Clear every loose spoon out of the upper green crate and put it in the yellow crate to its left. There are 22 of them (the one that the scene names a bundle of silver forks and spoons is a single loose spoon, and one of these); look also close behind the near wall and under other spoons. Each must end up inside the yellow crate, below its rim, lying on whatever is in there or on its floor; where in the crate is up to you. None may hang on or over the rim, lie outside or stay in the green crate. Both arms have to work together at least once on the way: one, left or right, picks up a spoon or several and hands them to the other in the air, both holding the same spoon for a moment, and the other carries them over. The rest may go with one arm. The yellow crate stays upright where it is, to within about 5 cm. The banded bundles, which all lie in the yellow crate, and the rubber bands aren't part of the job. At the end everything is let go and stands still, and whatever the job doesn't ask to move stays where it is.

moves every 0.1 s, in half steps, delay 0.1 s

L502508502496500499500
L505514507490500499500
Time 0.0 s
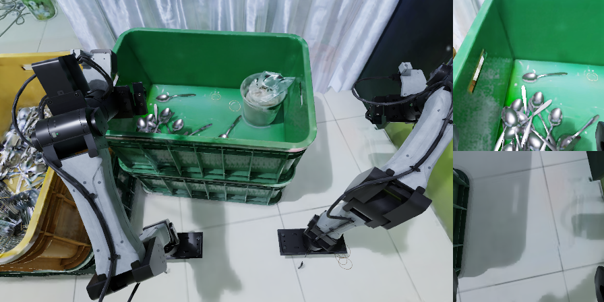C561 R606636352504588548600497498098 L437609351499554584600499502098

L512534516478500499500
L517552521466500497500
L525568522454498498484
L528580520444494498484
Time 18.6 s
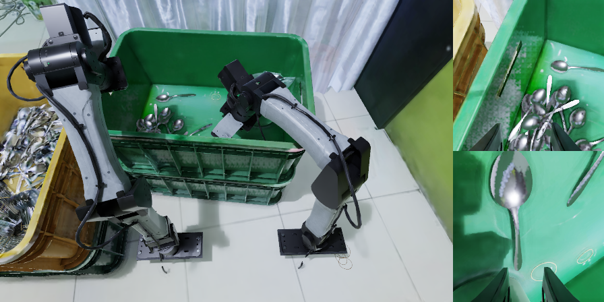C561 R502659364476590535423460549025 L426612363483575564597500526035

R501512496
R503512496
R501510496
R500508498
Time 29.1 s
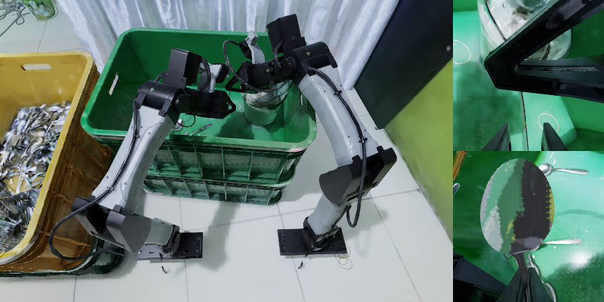C561 R498623368422558524561564547004 L501634358564566541576455453024

R499502504 L505492509
R499504504 L505492507
R499506504 L503494505502500498476
R499506504 L502496502502500498476
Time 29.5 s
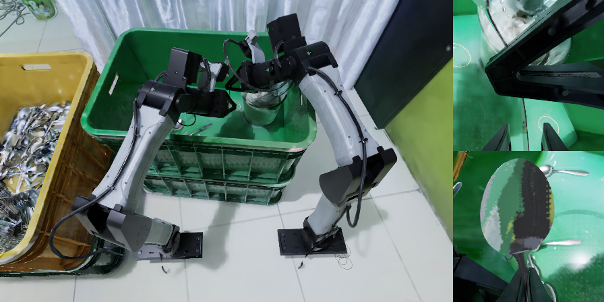C561 R498623368422557524561563547004 L501633359564565542576455453008

R499506504 L502496500502500500492
R498506502 L502496498
R498506502 L502496498
R498506502 L502496498
R498506502 L502496498
R498506500 L503496496
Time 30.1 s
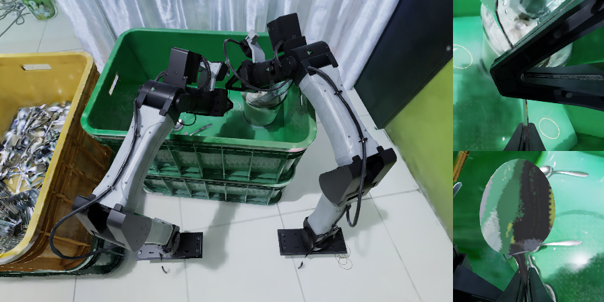C561 R498623369422557525561563547004 L501633359563565543577455454003

R498506500 L503496496
R500506500 L503496496
R500506500 L503496496
R500506500 L505496497
R500506500 L503496496
R500506500 L503496496
R500506500 L503496496
R500506500 L503496496
R500506500 L503496496
R500506500 L503496496
R500506500 L503496496
R500506500 L503496496
R500504500 L503496496
R500504500 L503496496
R502504502 L504496499
R500504502 L502496498
R500504502 L504496499
L504494499
L502496498
R502502502500500500518 L504494499
R500502502500500500518 L504496499
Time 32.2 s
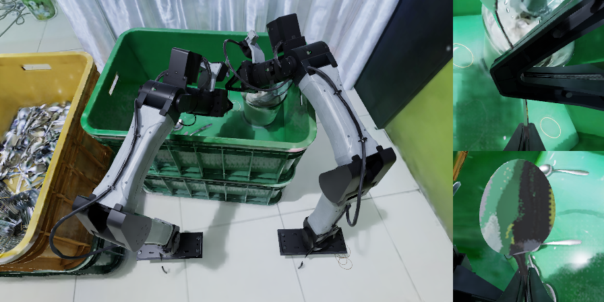C561 R498623369422557524561564547006 L501634359563565542577456453003

R500502502500500500513 L502496500
R500490498 L484504512496488499497
R503482496506500501500 L480508513494486501497
R503482496506500501500 L482508512494486501497
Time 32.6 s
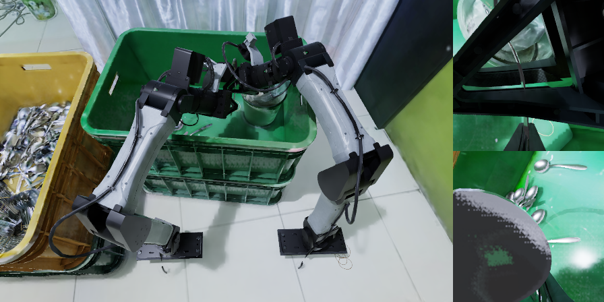C561 R498626369422559522562564545021 L504632357567563539573456447003

R513476494506502501515 L482508512496488501497
R521470491506502501515 L485506510496488501498
R545452482506500501508 L489506509498492502498
R564436474506498503500 L495506503
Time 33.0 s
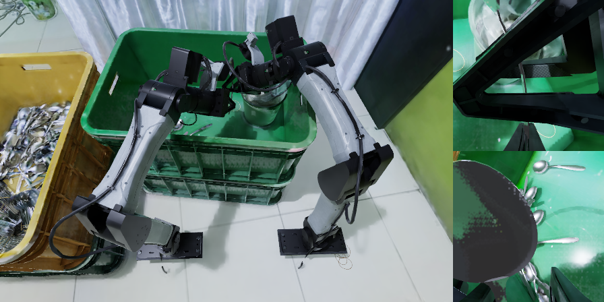C561 R499625370423559523562564545035 L502632358565563541574455451003

R584438473513510492500 L484500502501494506498
R591458472515520482500 L474494500503494508498
R600474473518530472505 L442480498508488517498
R612472477523538465505 L416470495511486524498
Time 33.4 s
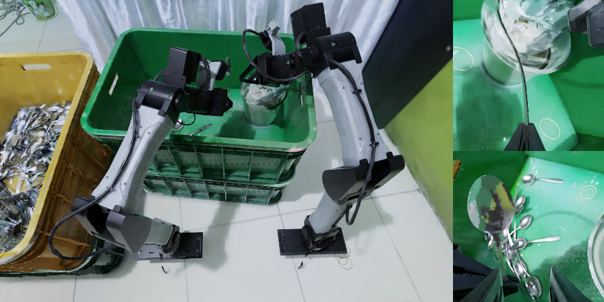C561 R512617370427560534568559543036 L500632359562565544577457454003

R623476484525544461508 L382460490514484530498
R629484489524546459506 L359462485513482536498
R634490494522548457508 L345468481511482540498
R638490496520550456505 L346476475507484541498
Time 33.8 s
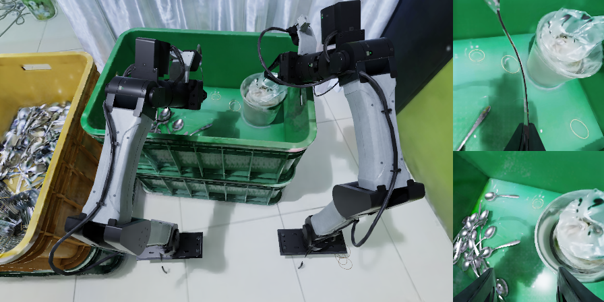C561 R532611368451564559587538531047 L477622361544566561589473464003

R638488494518548456508 L348480471504486543498
R638486492518546456506 L351482470502488543498
R627484489516542460508 L353482470499490540498
R614484489513538461505 L356484474497490540498
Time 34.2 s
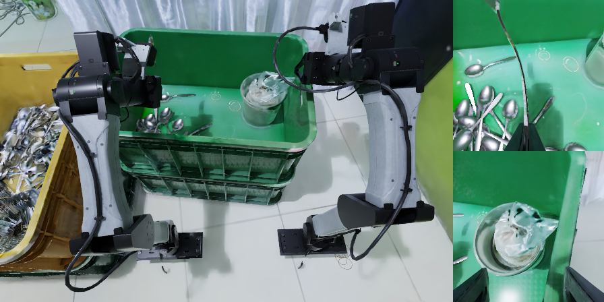C561 R550609368477565572597520513055 L452615358523567571597491476003

R592482490512530467500 L358492479493492537498
R580482493512526471500 L360496479491492535498
R559484494509520477500 L360498477490494531498
R545482494508514483500 L362502477488496529498
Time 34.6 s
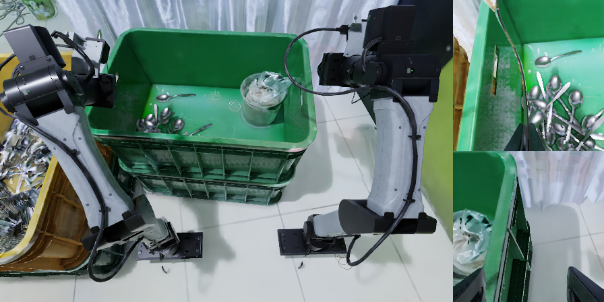C561 R563608367498564577600505499059 L425609355498567574599512492003

R529484494508508489500 L364516479485498524498
R519486494507506493500 L365532482481500520498
R509486495507504495500 L369558482476504513498
R505488493507502495500 L373576485473506508498
